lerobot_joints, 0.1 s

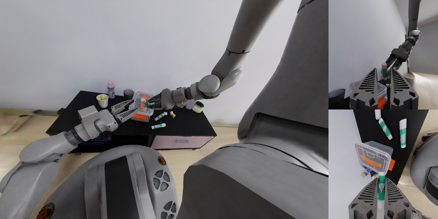R joints 101 5 140 -145 -122 -57 33, 412 -210 507, 56 42 -72, -83 28 -48, 23. L joints 68 10 10 -118 -17 2 -56, 391 -117 534, 32 -92 21, -94 -33 1, 49. Base. Head -32 48. Camera 45 -7 873, 56 -50 -66, -43 -86 28
{"right_j1.pos": 101.0, "right_j2.pos": 5.2, "right_j3.pos": 139.7, "right_j4.pos": -144.6, "right_j5.pos": -121.7, "right_j6.pos": -57.0, "right_j7.pos": 33.2, "right_grip.pos": 19, "left_j1.pos": 68.3, "left_j2.pos": 10.5, "left_j3.pos": 10.2, "left_j4.pos": -118.0, "left_j5.pos": -16.9, "left_j6.pos": 1.7, "left_j7.pos": -55.9, "left_grip.pos": 41, "forward.pos": 0.0, "left.pos": 0.0, "turn_left.pos": 0.0, "pan.pos": -31.5, "tilt.pos": 47.6}

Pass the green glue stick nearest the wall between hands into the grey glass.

{"right_j1.pos": 101.8, "right_j2.pos": 5.1, "right_j3.pos": 140.4, "right_j4.pos": -145.2, "right_j5.pos": -120.6, "right_j6.pos": -56.6, "right_j7.pos": 32.0, "right_grip.pos": 0, "left_j1.pos": 68.4, "left_j2.pos": 10.1, "left_j3.pos": 10.5, "left_j4.pos": -117.4, "left_j5.pos": -16.9, "left_j6.pos": 0.3, "left_j7.pos": -55.9, "left_grip.pos": 42, "forward.pos": 0.0, "left.pos": 0.0, "turn_left.pos": 0.0, "pan.pos": -31.5, "tilt.pos": 47.5}
